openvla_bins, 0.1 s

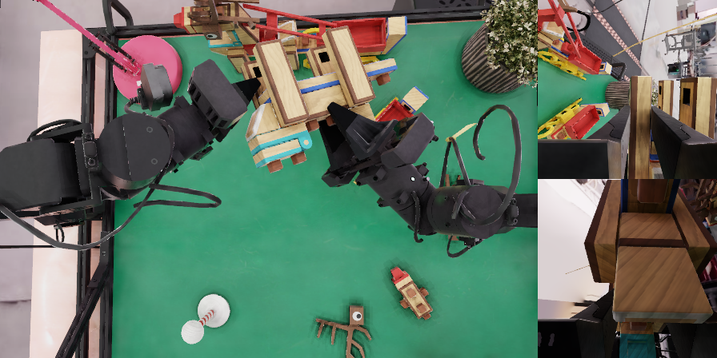R 74 -77 501, -72 -68 -13, -32 17 93, 31. L -23 -108 496, 72 -57 40, 36 -19 -92, 15. Camera 822, -13 -5 -99

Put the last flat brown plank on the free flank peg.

128 128 128 128 128 128 54 128 128 128 128 129 128 1
